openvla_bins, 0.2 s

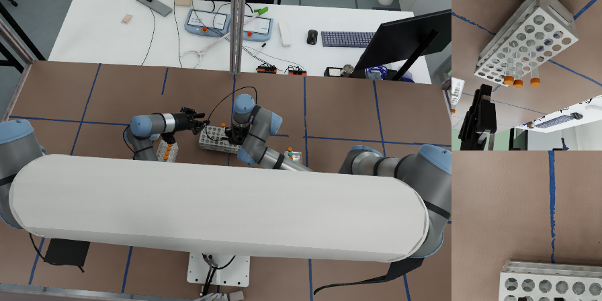R 60 -50 1401, -4 41 91, -99 -11 1, 29. L -93 -136 1296, 72 -16 67, -51 -78 36, 36. Camera 1394, 0 -42 -91

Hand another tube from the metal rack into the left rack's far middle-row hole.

118 120 128 128 129 129 83 128 128 128 128 128 128 105
